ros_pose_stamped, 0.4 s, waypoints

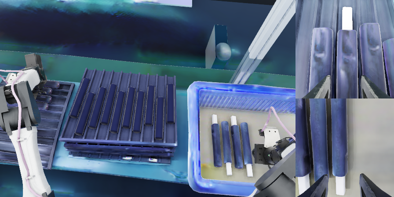R 289 -459 143, 32 2 -95, 4 -100 -1, 37. L 474 527 77, 1 63 -78, 100 -4 -2, 34. Camera 8 -46 1051, 46 3 -89, 10 -100 2
right_pose: {position: {x: 0.2885, y: -0.4589, z: 0.1427}, orientation: {x: -0.987, y: -0.017, z: -0.162, w: 0.008}}
right_gripper: {position: 0.0371}
left_pose: {position: {x: 0.4741, y: 0.5267, z: 0.0775}, orientation: {x: -0.682, y: -0.651, z: -0.232, w: 0.237}}
left_gripper: {position: 0.0343}

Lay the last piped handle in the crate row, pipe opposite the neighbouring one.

right_pose: {position: {x: 0.2885, y: -0.4588, z: 0.1425}, orientation: {x: -0.987, y: -0.018, z: -0.162, w: 0.008}}
right_gripper: {position: 0.0362}
left_pose: {position: {x: 0.4758, y: 0.5272, z: 0.0469}, orientation: {x: -0.681, y: -0.652, z: -0.237, w: 0.236}}
left_gripper: {position: 0.0350}
